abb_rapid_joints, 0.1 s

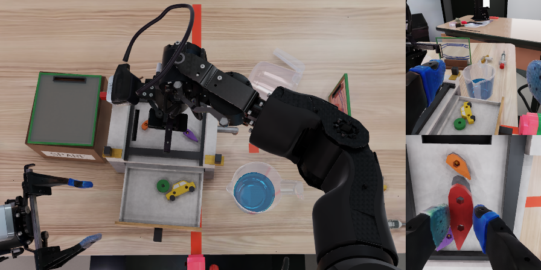R joints 60 6 -77 64 55 29 -72, 309 53 141, 2 21 -98, 100 -8 0, 19. L joints -2 -76 62 88 -9 -21 -82, 133 139 250, 18 -97 13, -98 -19 -7, 67. Camera 44 -13 896, 29 0 -96, -1 -100 0
T_ROB_R: MoveAbsJ [60.2,5.6,-76.6,64.2,54.7,28.5,-71.9], vmax, fine, tool0;
T_ROB_R: g_MoveTo 18.6;
T_ROB_L: MoveAbsJ [-1.7,-76.2,61.5,87.9,-8.9,-21.4,-81.9], vmax, fine, tool0;
T_ROB_L: g_MoveTo 66.8;

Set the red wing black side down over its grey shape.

T_ROB_R: MoveAbsJ [59.6,5.1,-77.0,63.1,53.9,28.7,-70.9], vmax, fine, tool0;
T_ROB_R: g_MoveTo 6.6;
